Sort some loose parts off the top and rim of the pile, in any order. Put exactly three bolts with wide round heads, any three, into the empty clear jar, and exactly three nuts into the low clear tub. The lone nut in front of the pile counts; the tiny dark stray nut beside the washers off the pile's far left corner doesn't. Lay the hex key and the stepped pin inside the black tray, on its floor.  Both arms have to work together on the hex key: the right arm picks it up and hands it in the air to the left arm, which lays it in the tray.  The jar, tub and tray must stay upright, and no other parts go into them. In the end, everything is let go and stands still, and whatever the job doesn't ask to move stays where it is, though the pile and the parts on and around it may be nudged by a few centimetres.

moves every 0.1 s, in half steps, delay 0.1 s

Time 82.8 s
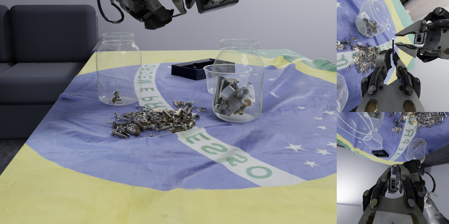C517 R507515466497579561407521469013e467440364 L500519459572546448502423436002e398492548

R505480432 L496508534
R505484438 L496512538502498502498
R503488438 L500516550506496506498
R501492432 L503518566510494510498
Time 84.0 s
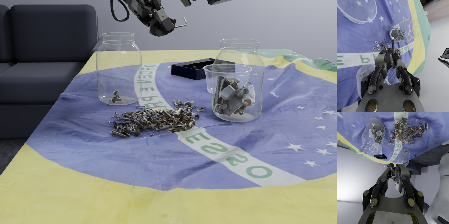C517 R507511425498579561407521469013e453437335 L502528492568563462519435426002e393481559

R503504430 L516516577512492511498
R503504430 L518514575512492509498
R505504430e475490475 L521516573510492508498
R505504430e477488479 L522516575510492510498
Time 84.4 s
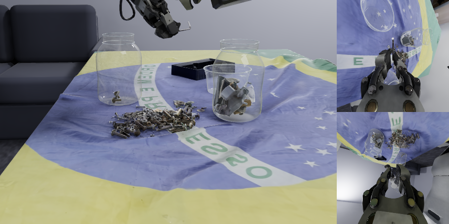C517 R506511413497579561407521468013e447438329 L505531504565569469525442423002e394477561

R507502428 L521516573512494511498
R507500432 L521518573512494509498e514500499
R507502434 L521522573512492509498e514504495
R507502436e484484489 L523520569510492508498
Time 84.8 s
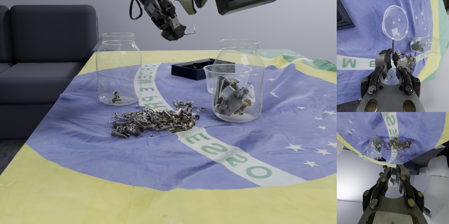C517 R507512398497579561407521469013e442437324 L509535520561577478533451420002e398475562

R507500444 L523520567510492510498
R508498452 L523526567510492510498
R506498460 L523526565510494508498
R505500474 L521528563510494510498
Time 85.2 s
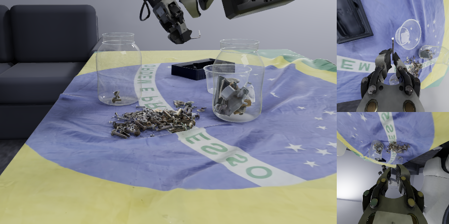C517 R507512388497579561407521469013e440435322 L514540534556582487541459418002e403475561

R504500490 L521532563510492510498
Re508472510 L521532561510494508498
Re509464514 L519538559510494510498
R502498496 L519540559512492511498
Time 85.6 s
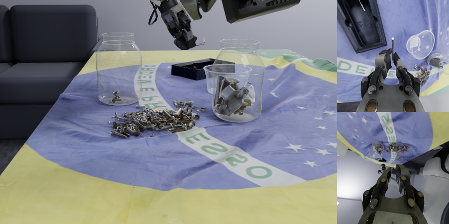C517 R507512386498579561407521470013e440433323 L519546547551586495546468417002e409476558

R504496498 L517540555510492510498
R504496500 L516544549508494510498
Re509466516 L514542543508494508498
R502496500e513460521 L510536533508496506498
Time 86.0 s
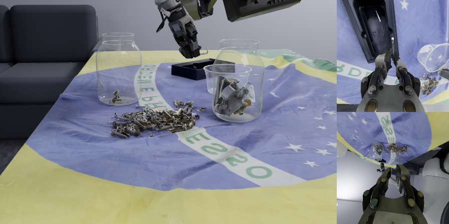C517 R507513386498579561407521470013e440431324 L522555557545589504552477418002e417477554

R502498496 L507528526506496506498
L503518518504496504498
L503516512e513510483
Re511466521 L504520510
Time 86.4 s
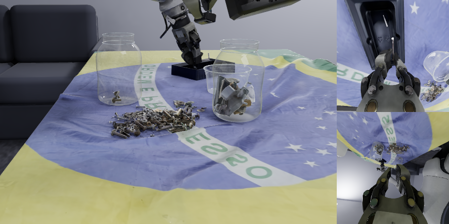C517 R508512386498579561407521469013e441427326 L524559562542590508554482418002e423478550

Re513462525 L502520506
R500498496 L502516508
L506510508502498502498
L504512508
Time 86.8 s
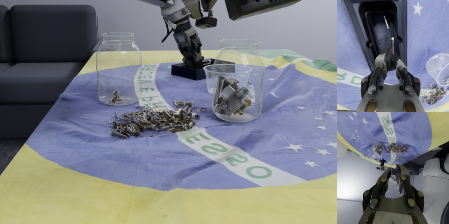C517 R508512386498580561407521469013e443424328 L525563563542591508554482418002e424479548

Re511472523 L502512506
Re513470525 L500512508
R498502496 L500508506500500502514
L500504502500500502509
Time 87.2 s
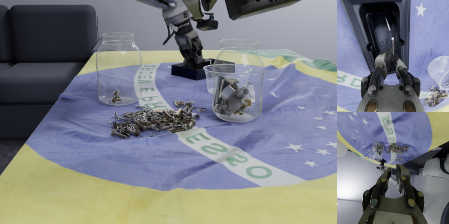C517 R508512386498580561407521470013e444420330 L526565564541591509555483418004e427479546

L498502502500500500505
L496502502
L496502502
L498502504
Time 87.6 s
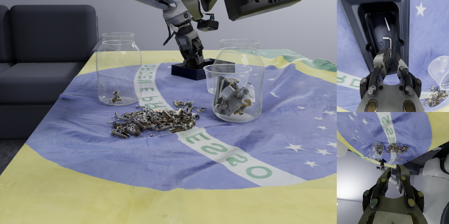C517 R508512386498579561407521470013e444420331 L526565564541591509555483418011e427479545

hold
hold
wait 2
L493480488500502500500
L487460475502504502500
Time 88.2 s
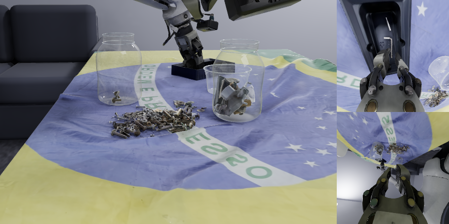C517 R508512386498579561407521470013e444420331 L525564564540591509555484418011e427479546

L482442451504520504500
L479432431506532506500
L476434419506536508500
L476438413506536508500
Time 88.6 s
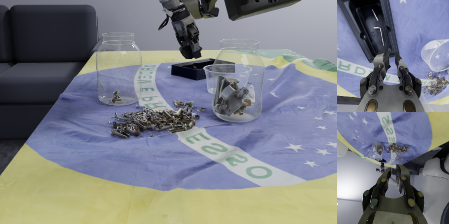C517 R508512386498579561407521470013e444420331 L522554555538592506545487412011e421476552

L482450423506530506500
L485460435506526504500
L485466441506524504500
L492478464504514502500e502502498
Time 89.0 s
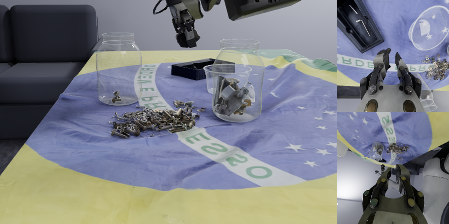C517 R508512386498579561407521470013e444420331 L517543537533594500523492403011e420472556

L490482461502514502500e502504496
L485480443502518504500
L483474431504524506500
L490482457502516504500
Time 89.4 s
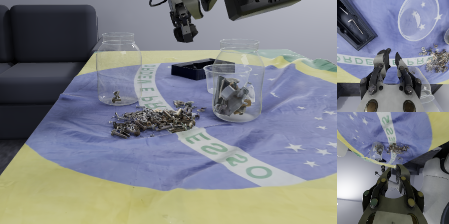C517 R508512386498579561407521470013e444420331 L514539527530595499511495401011e421472556

L490486457502514502500
L483486445504520504500
L481482429504524504500
L488488455504514502500
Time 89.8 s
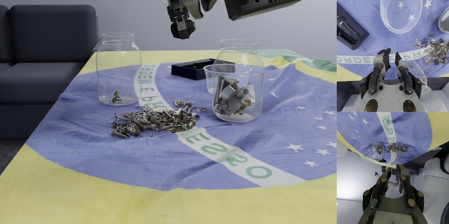C517 R508512386498579561407521470013e444420331 L511535517527596497498497400011e423471555

L486492455502514502500
L479494443504520504500e522482495
L475492427504526506500e528480491
L486492457504516504500
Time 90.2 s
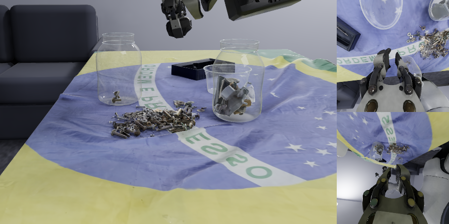C517 R508512386498579561407521470013e444420331 L507533506524597495485499401011e427469553

L486498457502514502500
L477502445504520504500
L469502428504524506500e529488481
L482500455502514502500e522478491
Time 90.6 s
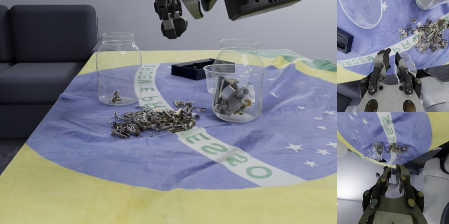C517 R508512386498579561407521470013e444420331 L503533495520598495473500404011e431468551

L484504461504516502500
L474510451506520504500
L465514432504524506500
L478508459502516504500
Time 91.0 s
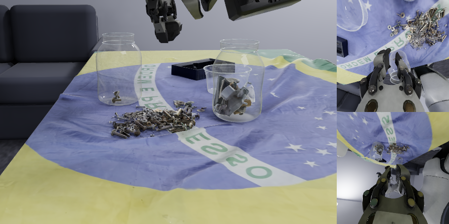C517 R508512386498579561407521470013e444420331 L498534485516598495461502408011e435466547

L478512463502514502500e523480487
L472520453504520504500e529478479
L463524442506526506500
L478514463504514502500
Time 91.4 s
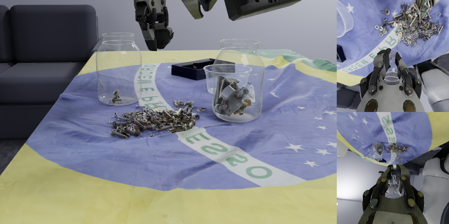C517 R508512386498579561407521470013e444420331 L492538475513599494449502414011e440465544

L477520469504514502500
L468528458504520504500e523492471
L459536446504524508500e530492463
L479520473504514504500
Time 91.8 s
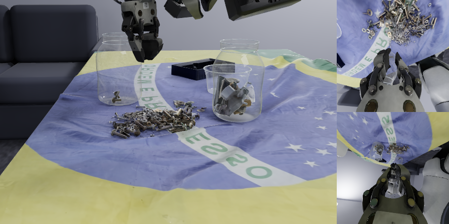C517 R508512386498579561407521470013e444420331 L486542466509599495438501422011e444465538

L477526475504514502500
L470538465504520504500
L456546454504524506500e522504457
L475528475504512504500e517492473
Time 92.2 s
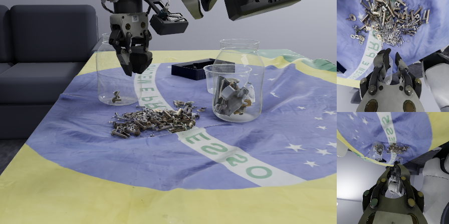C517 R508512386498579561407521470013e444420331 L480549459505600496428501430011e447466532

L479528483504514502500
L479536481504516502500
L469540479504516504500
L477532483504512504500
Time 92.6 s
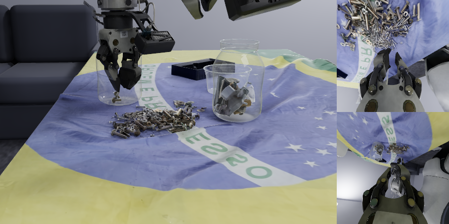C517 R508512386498579561407521470013e444420331 L475555454503600498421501439011e449467527

L484522489502508502500e509496480
L490520494e509494486
L496518498502504500500
L494518498
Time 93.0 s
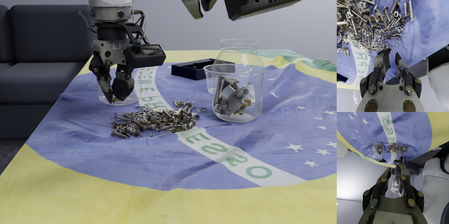C517 R508512386498579561407521470013e444420331 L472559452501600498418500443011e450467523

L494516498
L492516498502502500500
L494516498
L494514498500502502500
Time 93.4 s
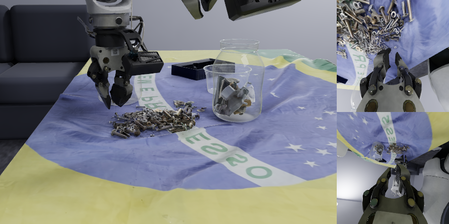C517 R508512386498579561407521470013e444420331 L471562451501600499417500444011e450468522

L494514500
L496510498
L496504500e504494492
L500502500e504492494
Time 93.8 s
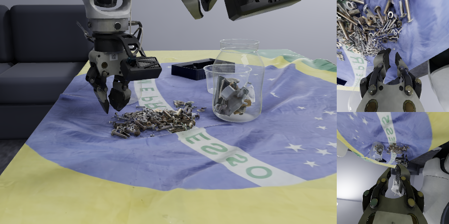C517 R508512386498579561407521470013e444420331 L470564451500600498417499444011e450469521

hold
hold
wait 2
L500512498502502498500
L502522494
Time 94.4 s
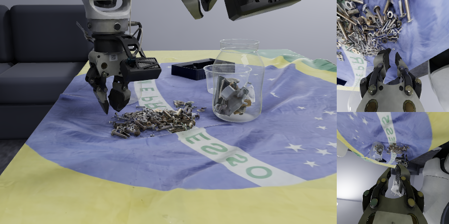C517 R508512386498579561407521470013e444420331 L470565451500600499417500445011e451469520

L498522496
L498518500
L498512500
L498510500
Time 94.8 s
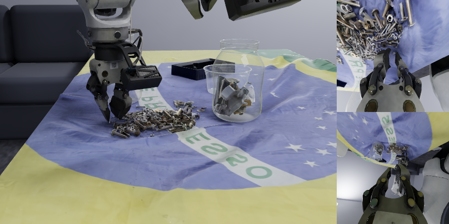C517 R508512386498579561407521470013e444420331 L471568450501600500416501445011e451470518

L498508500
L498508500
L498508500
L498506500
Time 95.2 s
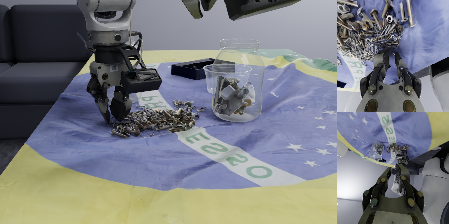C517 R508512386498579561407521470013e444420331 L471570450501600499416501445011e450471518

L498504500
L498504500
L498504500500502500489
L498504500500502500489
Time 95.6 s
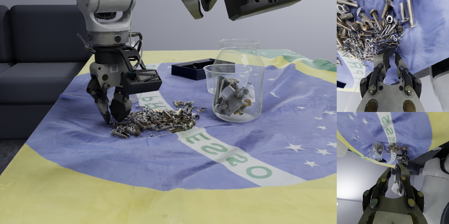C517 R508512386498579561407521470013e444420331 L471570450501600500416501445008e450471518

L494504500500500502495
L494504500500500502495
L496504500500500502495
L496492500
L496480500
